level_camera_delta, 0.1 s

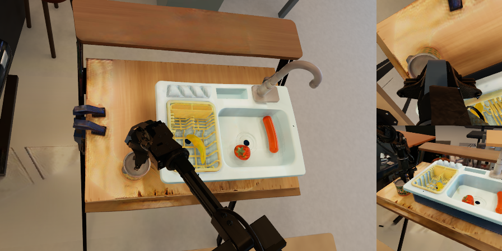R 92 705 187, -1 100 0, 34 0 94, 19. Camera 738, 26 90 34, 96 -28 0

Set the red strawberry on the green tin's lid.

R500491501501500500499
